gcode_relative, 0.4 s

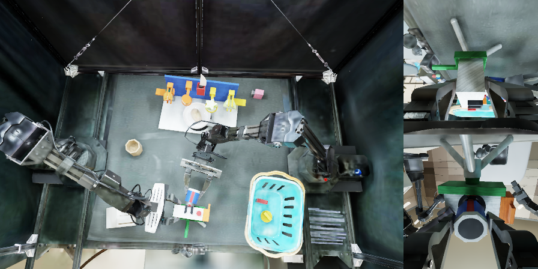R -124 7 121, -96 27 -2, -27 -96 1, 42. L -183 58 133, -7 -56 -83, 99 -12 -1, 40. Camera -192 -20 1043, 30 0 -95, 3 -100 1

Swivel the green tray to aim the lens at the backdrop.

T1 G91 G1 X0.4 Y5.4 Z0.0 A-0.1 B0.6 C6.3 S0.0
T2 G91 G1 X0.0 Y0.1 Z-0.8 A0.0 B0.0 C0.0 S0.0
